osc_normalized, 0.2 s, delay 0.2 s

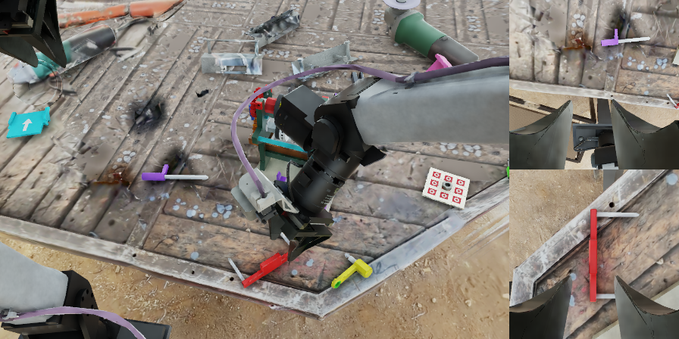R 168 35 54, -49 53 -69, 75 66 -2, 42. L 275 349 310, 48 1 -88, 3 -100 1, 38. Camera -82 1 558, 61 15 -78, 15 -99 -8

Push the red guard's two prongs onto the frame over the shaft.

[-0.013, 0.010, -0.013, -0.005, 0.013, -0.004, 0.06, 0.000, 0.000, 0.000, 0.000, 0.000, 0.000, 0.15]
